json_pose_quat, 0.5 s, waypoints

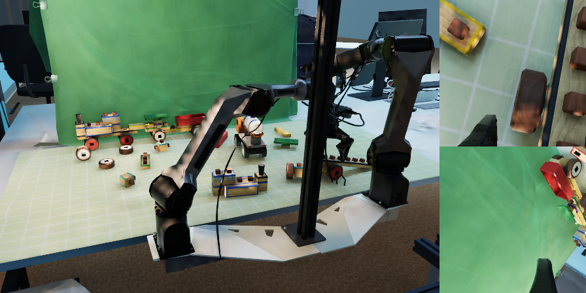R 378 -259 285, 73 55 -40, -66 45 -60, 51. L 162 -236 91, 12 -36 -92, -97 -25 -2, 99. Camera -689 424 499, 88 -31 -36, -33 -94 0
{"right": {"position": [0.378, -0.259, 0.285], "rotation": [0.546, -0.526, 0.652, -0.022], "gripper": 0.051}, "left": {"position": [0.162, -0.236, 0.091], "rotation": [0.110, 0.774, -0.602, 0.161], "gripper": 0.099}}

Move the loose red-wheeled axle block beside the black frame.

{"right": {"rotation": [0.545, -0.526, 0.652, -0.022], "gripper": 0.052}, "left": {"position": [0.160, -0.141, 0.104], "rotation": [0.020, 0.891, -0.377, 0.252], "gripper": 0.100}}
